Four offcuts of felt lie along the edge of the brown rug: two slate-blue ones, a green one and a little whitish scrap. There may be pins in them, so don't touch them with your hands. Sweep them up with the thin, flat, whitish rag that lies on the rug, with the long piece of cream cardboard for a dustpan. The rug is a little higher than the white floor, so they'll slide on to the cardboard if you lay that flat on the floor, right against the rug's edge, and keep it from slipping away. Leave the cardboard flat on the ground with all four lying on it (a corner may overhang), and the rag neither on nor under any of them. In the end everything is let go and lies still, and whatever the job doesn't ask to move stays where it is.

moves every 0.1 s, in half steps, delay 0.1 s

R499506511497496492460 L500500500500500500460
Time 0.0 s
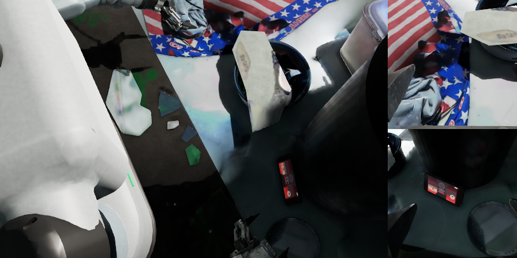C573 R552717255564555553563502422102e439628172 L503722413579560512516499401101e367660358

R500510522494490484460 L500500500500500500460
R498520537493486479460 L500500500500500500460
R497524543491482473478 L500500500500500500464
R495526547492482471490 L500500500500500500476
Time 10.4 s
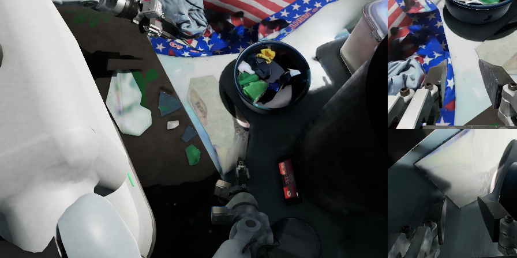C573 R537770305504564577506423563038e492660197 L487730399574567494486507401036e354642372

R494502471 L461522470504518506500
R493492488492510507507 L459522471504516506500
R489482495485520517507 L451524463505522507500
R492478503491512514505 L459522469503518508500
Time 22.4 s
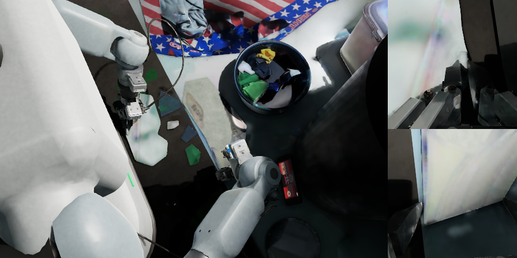C573 R531777305489596526591500541091e490672217 L445771332483581444411463473009e383660384

hold
hold
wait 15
R500502500501498498514 L506500501498506499492
L513500500498512499492
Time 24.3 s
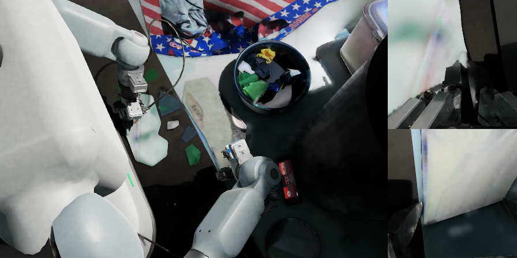C573 R531777305489596526591500541092e490672217 L445771332482581444411463474009e384661385

L532500498502520496492
R496502498499500502496 L542500491500528496492
R495502497499500502495 L555500487499520493492e564516515
R495502497 L559502489502510492492e557510516
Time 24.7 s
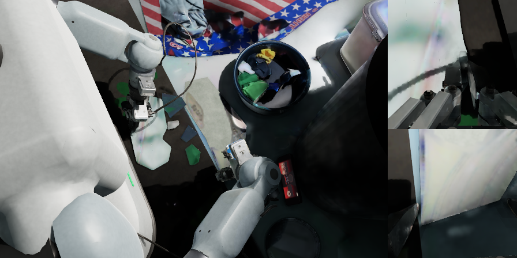C573 R532777305489596526591499541097e490672217 L451771331476581447407464488009e392664385

L554502490503498493492
L554502486501488494492
L549500486501480494492
L550500489501474494492
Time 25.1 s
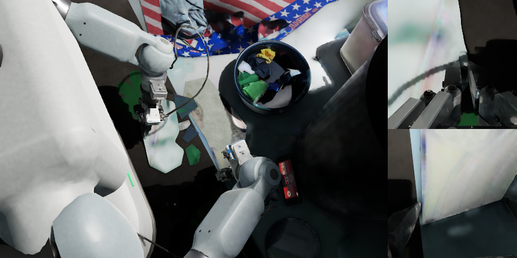C573 R532777304489596526591499541094e490672217 L461771328481583448406469484009e398666386

L544496488501472494492e484500492
L542494487501470494492e481500489
L539492492503474495492
L537492493503476495492
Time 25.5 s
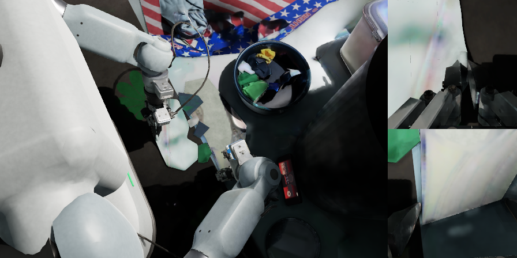C573 R532777304489596526591499541094e490672217 L471770327495584447410473465009e395666384

L538490490501478494492
L533492492500482496492
L534494494500486496492
L537494498503486495492
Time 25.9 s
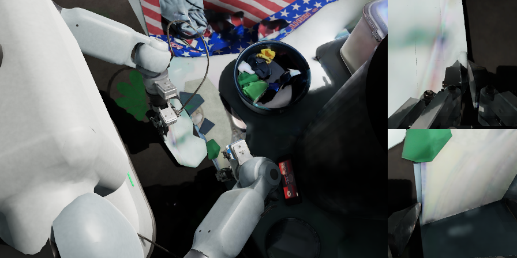C573 R532777304489596526591499541094e490672217 L478769326505585448415476453009e393667381

L536496500503492495492
L537498498
L532500502502504496492
L525500503501506498492
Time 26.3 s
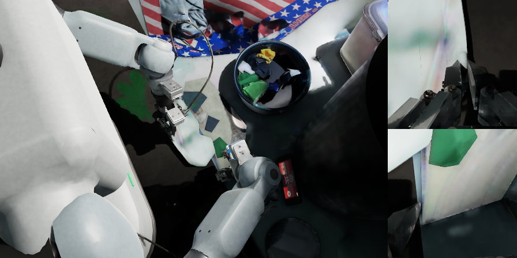C573 R532777304489596526591499541094e490672217 L484768326509585449417478449009e394669379

L492506494499504502492
L469510487498502504492
L450514480497504505492
L451512481497504505492
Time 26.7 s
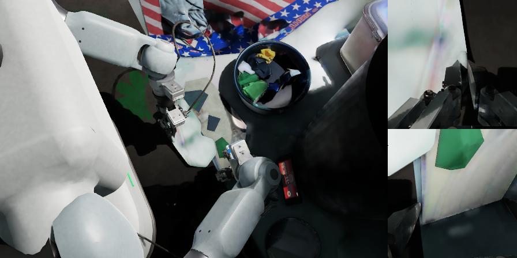C573 R532777304489596526591499541094e490672217 L482769324506585448416477451009e395669379

L461508483497502505492e480500486
L469506485e481500484
L477504487497500501492
L486504491
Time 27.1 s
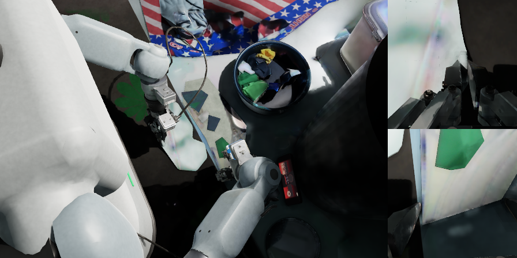C573 R532777304489596526591499541094e490672217 L474771321502584447416473453009e392668377

L490504497
L488504497499500502492
L485504495
L485504495
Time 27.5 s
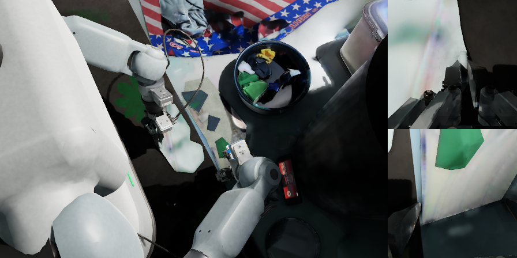C573 R532777304489596526591499541094e490672217 L472771320502584446416472454009e391668377

L483504494499500502492
L488502497
L495500497
hold
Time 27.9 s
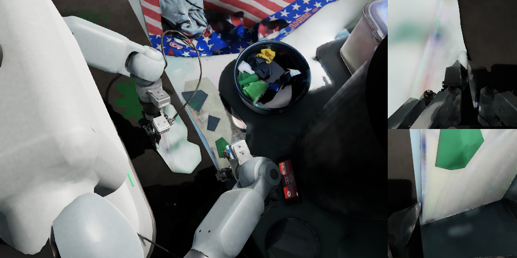C573 R532777304489596526591499541094e490672217 L470772320501584446416471454009e390668377

hold
hold
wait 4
R501498503500500500507 L500500500500500500528
R503498504500500500507 L502498501500500500528
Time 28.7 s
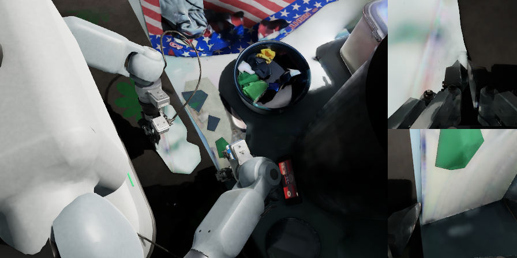C573 R532777304489596526591499541095e490672217 L470772319501584446416471454011e389668377

R502492501500500500506 L502492501500500500521
R501486498 L505490507500500500507
R506462492 L509466509
R519438489 L514442509
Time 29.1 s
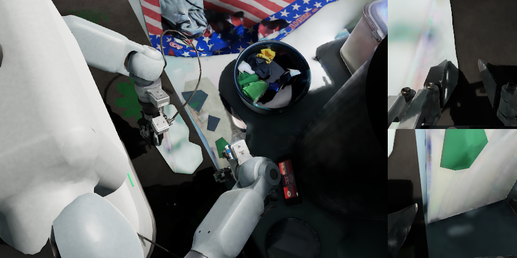C573 R530775303487596525591501541101e490671216 L469769319500583445416470454035e389667377

R525416490 L522422509
R523408489 L521414508
R520440496 L515446505
R516476503 L510480503e496502494
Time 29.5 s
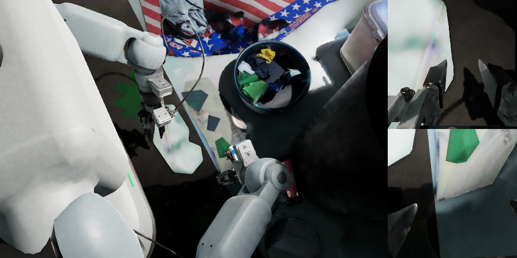C573 R532762300488596525591501541101e492668209 L472756321500583445416470454035e388664381

R507494503 Le498504490
R509494504 L504498497
R511494505
R510494503
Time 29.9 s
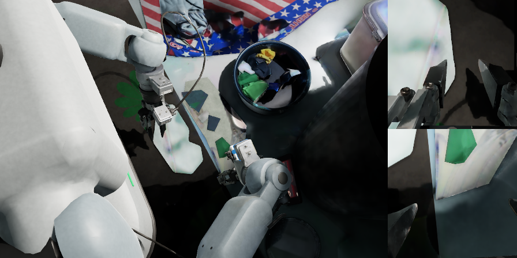C573 R532760300488596525591501541101e492668208 L473754321501584445416471454035e387665381

R508496502
R506498501
hold
hold
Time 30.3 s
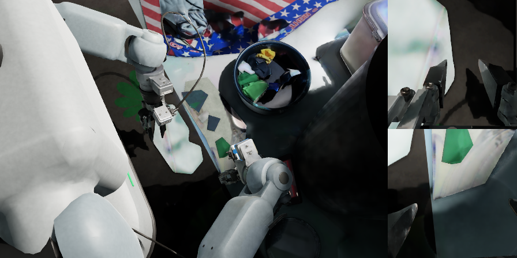C573 R534760300489596526591500541101e492667208 L473754321501583445416470455035e387665381

hold
hold
hold
hold
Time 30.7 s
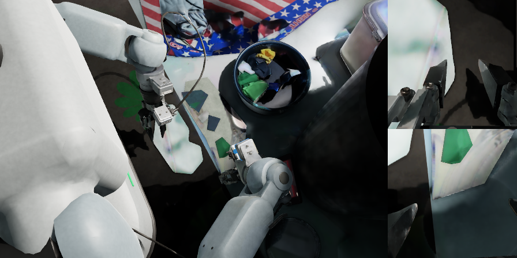C573 R534760300489596526591500541101e492667208 L473754321501583445416470454035e387665381

hold
hold
hold
hold
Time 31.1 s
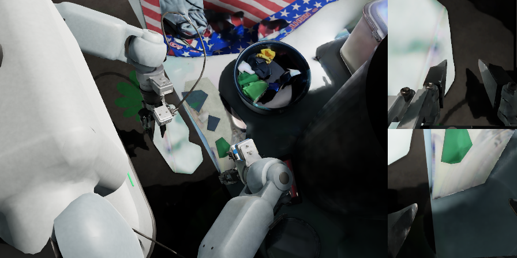C573 R534760300489596526591500541101e492667208 L473754321501583445416470454035e387665381

hold
hold
hold
hold
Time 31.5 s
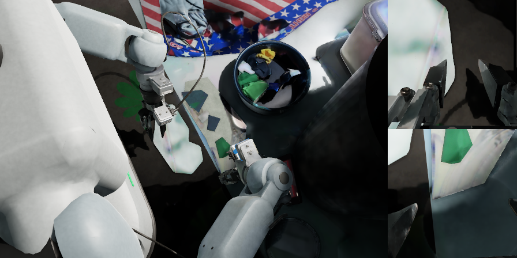C573 R534760300489596526591500541101e492667208 L473754321501583445416470454035e387665381

done
